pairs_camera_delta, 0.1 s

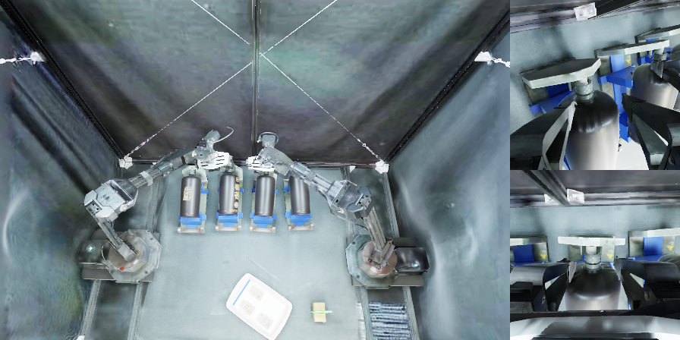R 50 9 1261, 2 27 96, 100 3 -3, 46. L -107 -6 1240, 55 23 81, 84 -9 -54, 47. Camera 1260, 1 -45 -89

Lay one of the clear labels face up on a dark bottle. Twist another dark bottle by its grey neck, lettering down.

R: position x=-4 y=-2 z=+2 rotation rx=+0.5 ry=-0.6 rz=+0.3 grip=+2 | L: position x=+0 y=+0 z=+0 grip=+1
